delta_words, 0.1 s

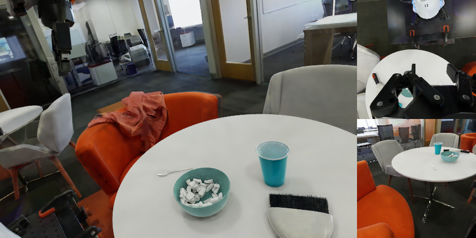R -304 63 566, -11 93 -35, -59 22 77, 66. Camera 535, -9 40 91, 98 22 0

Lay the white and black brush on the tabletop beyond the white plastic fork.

R right 35 down 20 near 17 tipaway 2 ccw 3 open 1
